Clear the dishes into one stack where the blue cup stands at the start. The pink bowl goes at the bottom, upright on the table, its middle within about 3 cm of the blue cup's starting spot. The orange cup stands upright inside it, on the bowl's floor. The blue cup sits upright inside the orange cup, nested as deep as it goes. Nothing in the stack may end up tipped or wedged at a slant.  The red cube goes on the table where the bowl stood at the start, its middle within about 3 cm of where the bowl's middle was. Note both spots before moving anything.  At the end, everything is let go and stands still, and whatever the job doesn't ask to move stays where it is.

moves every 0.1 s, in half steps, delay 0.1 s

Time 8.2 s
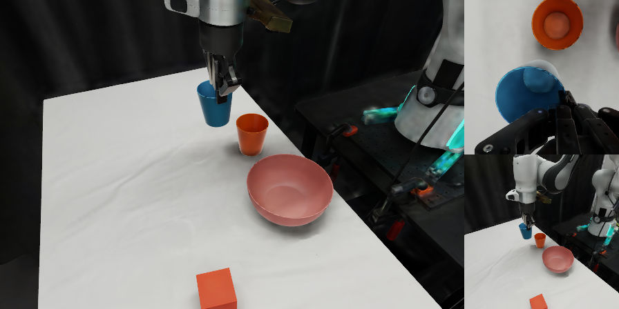C543 R503587386497599510542511410003e599456397

R603484519503504506497
R570486517505504505497
R533490514505504507497
R508492511505502505497
R494494509505502505497
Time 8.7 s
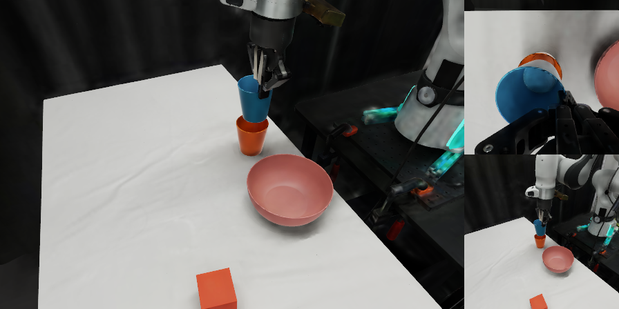C543 R519586388497600509542510410003e614453402

R487494508507502505497
R485494509507502505497
R485494509507502505497
R487494506505504503497
R491496506
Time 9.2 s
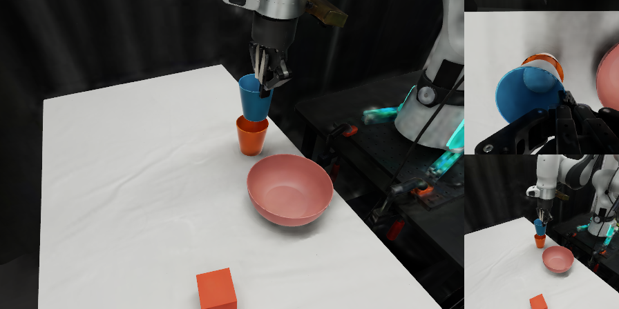C543 R518586388496599511541512410003e615453403

R493496503
R493496503
R494498503
hold
hold
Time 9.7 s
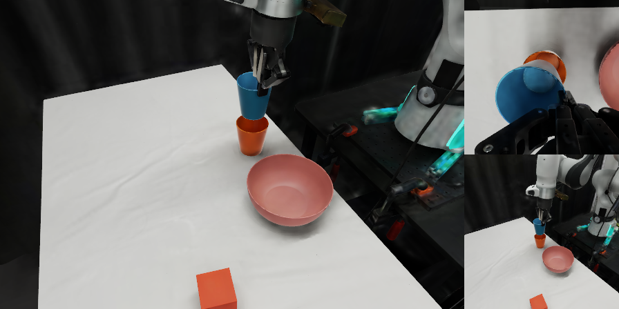C543 R517585388495599512540513409003e615453403

hold
hold
hold
hold
hold
